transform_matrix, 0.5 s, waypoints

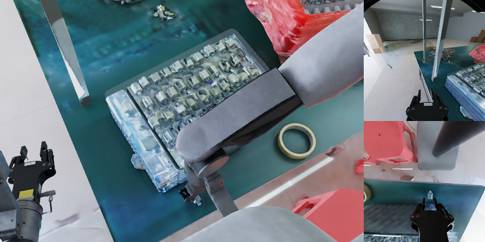R 253 -113 52, -1 -1 -100, 0 100 -1, 27. L 469 151 181, 88 -29 -37, -31 -95 0, 33. Camera 100 19 841, 38 -22 -90, -50 -87 0
right matrix: -1.000 0.000 -0.013 0.253 0.001 1.000 -0.007 -0.113 0.013 -0.007 -1.000 0.052; gripper: 0.027
left matrix: 0.351 -0.313 0.883 0.469 -0.118 -0.950 -0.289 0.151 0.929 -0.003 -0.370 0.181; gripper: 0.033

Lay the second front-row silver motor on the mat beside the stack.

right matrix: -1.000 -0.005 -0.002 0.310 -0.005 1.000 0.001 -0.137 0.002 0.001 -1.000 0.154; gripper: 0.026
left matrix: 0.352 -0.314 0.882 0.469 -0.123 -0.950 -0.289 0.151 0.928 -0.007 -0.373 0.181; gripper: 0.034
